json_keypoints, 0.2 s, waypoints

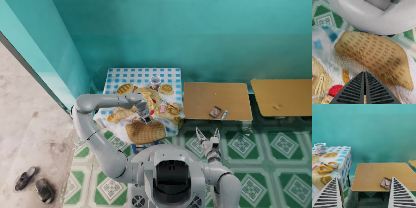R 343 -258 343, 93 -1 -36, -2 -100 -2, 119. L 448 151 241, 10 -5 -99, -49 87 -9, 0. Camera -154 41 1502, 51 3 -86, 2 -100 -2
{"right": {"points": [231.1, -256.6, 385.8, 344.4, -188.2, 344.5, 342.0, -327.4, 341.9]}, "left": {"points": [436.7, 157.9, 360.2, 443.5, 160.2, 240.0, 453.4, 142.7, 241.9]}}

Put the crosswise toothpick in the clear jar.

{"right": {"points": [231.1, -256.6, 385.8, 344.4, -188.2, 344.5, 342.0, -327.3, 341.9]}, "left": {"points": [436.5, 158.0, 363.7, 443.6, 160.3, 243.5, 453.4, 143.0, 245.4]}}
